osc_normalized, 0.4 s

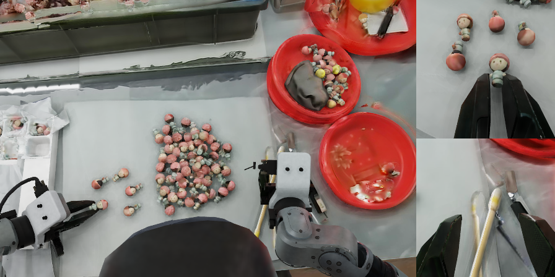R 214 -157 42, 74 -17 -65, -22 -98 0, 49. L 204 193 21, 25 -77 -59, -95 -31 1, 10. Camera 98 -4 675, 29 -5 -95, -17 -99 0

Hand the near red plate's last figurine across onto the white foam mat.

[-0.011, 0.003, -0.012, 0.000, 0.000, 0.000, -0.23, -0.002, 0.000, -0.005, 0.000, 0.000, 0.000, 1.00]
